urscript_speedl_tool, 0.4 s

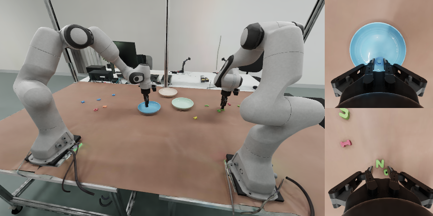R 520 584 983, 0 100 0, -27 0 -96, 47. L -132 567 976, 0 100 -1, 26 -1 -97, 26. Camera 625, 0 53 85, 100 0 0

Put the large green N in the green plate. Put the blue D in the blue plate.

speedl(in_tool([0.021, -0.002, 0.034, 0.00, 0.00, -0.02]), a=5) # right
rq_move(113) # right
speedl(in_tool([0.004, -0.001, 0.048, 0.00, 0.00, 0.00]), a=5) # left
rq_move(255) # left
